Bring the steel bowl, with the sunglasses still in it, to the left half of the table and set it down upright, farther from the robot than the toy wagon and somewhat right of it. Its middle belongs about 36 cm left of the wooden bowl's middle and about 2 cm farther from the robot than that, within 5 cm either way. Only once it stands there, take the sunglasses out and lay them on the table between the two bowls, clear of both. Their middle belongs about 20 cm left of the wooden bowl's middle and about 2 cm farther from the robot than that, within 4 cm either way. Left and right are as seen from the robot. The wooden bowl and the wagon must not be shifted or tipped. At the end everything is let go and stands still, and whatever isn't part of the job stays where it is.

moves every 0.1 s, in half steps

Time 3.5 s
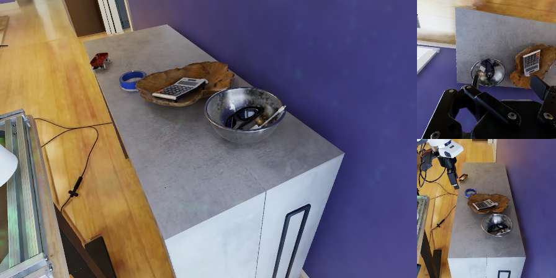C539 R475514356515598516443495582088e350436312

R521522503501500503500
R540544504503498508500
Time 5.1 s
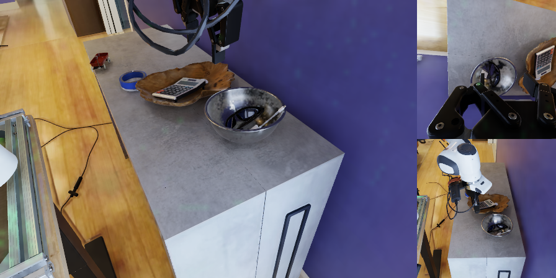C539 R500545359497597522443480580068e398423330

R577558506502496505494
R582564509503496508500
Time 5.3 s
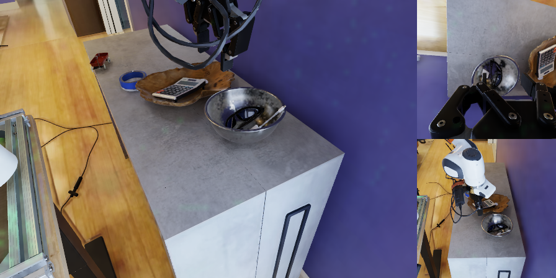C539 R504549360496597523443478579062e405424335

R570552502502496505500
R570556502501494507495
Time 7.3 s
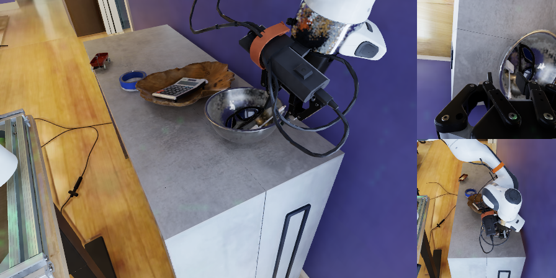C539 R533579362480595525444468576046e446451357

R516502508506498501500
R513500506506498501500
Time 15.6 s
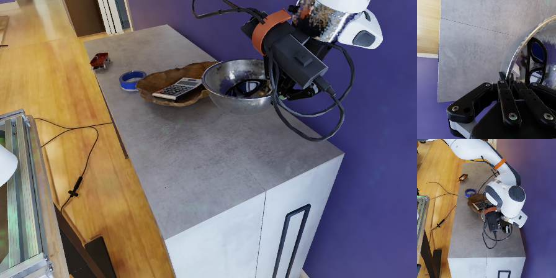C539 R532575370477593530444462574008e446450356

R469468551
R455464567
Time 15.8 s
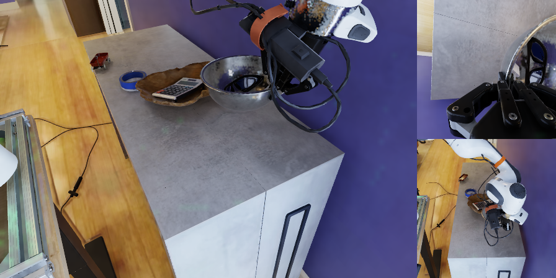C539 R531574375477593530442462572008e445449358

R443464572500502500492
R433466579
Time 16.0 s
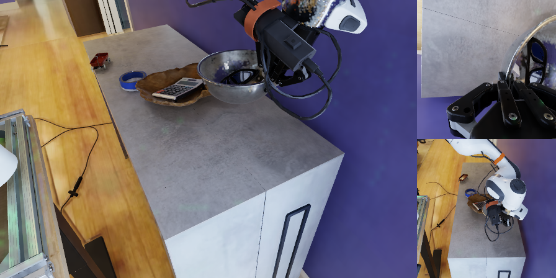C539 R530573379476592530442462572008e443448359

R441472558
R439478557
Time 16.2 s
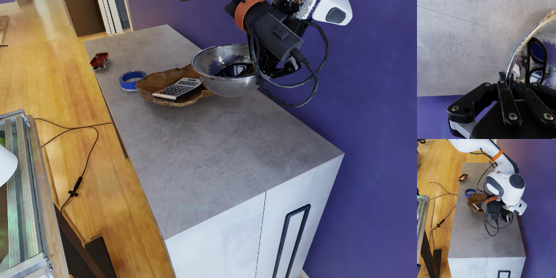C539 R526571386476593530441462572008e440446360

R437482558
R431486569499504502492
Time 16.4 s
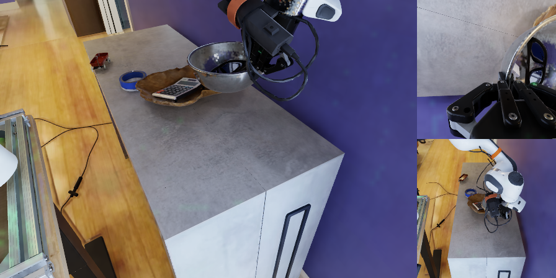C539 R523571390476592530441462571008e438444361

R443486555
R441486558
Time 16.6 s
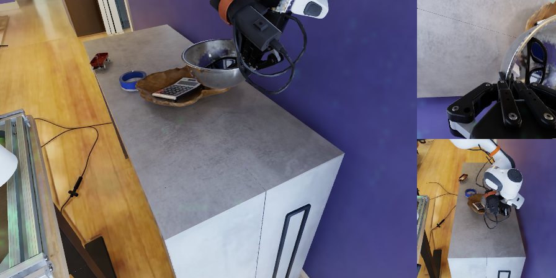C539 R520571396476592530441462571008e437443362

R440486560
R436486569498504499492
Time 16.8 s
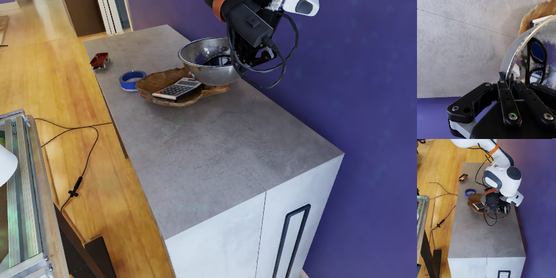C539 R517571400476592529441462571008e435443363

R445484555
R441484558
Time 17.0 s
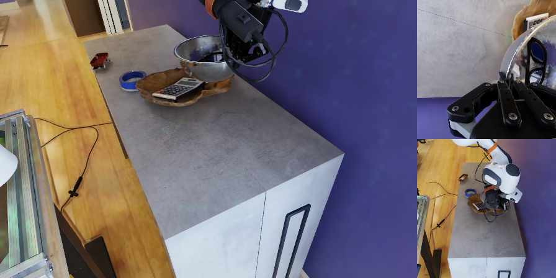C539 R514571406476593529440462571008e434442364

R440484560
R435486566499504502492
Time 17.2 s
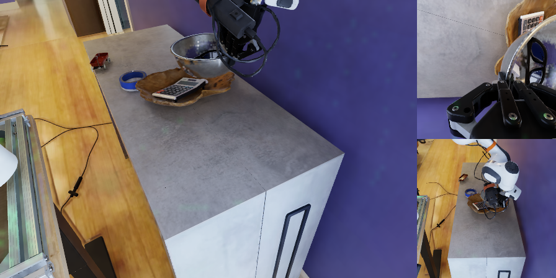C539 R511571411476593529440462571008e432441365

R444486551
R445486554
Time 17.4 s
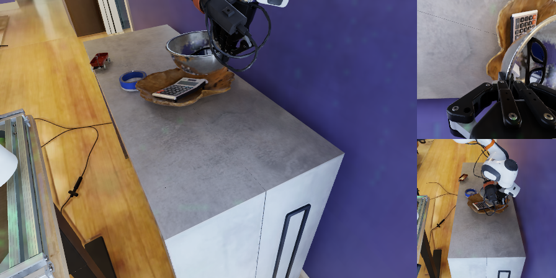C539 R508571415475593528440462570008e431441366

R444486557
R438486568500504500492
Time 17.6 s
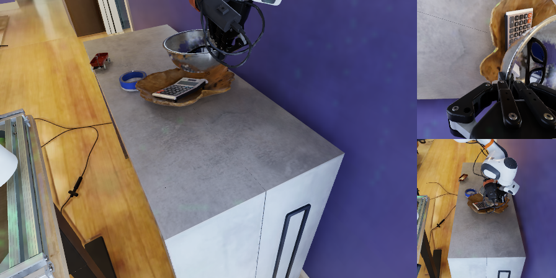C539 R505571420475593528439462570008e430441367

R446486552
R445486555
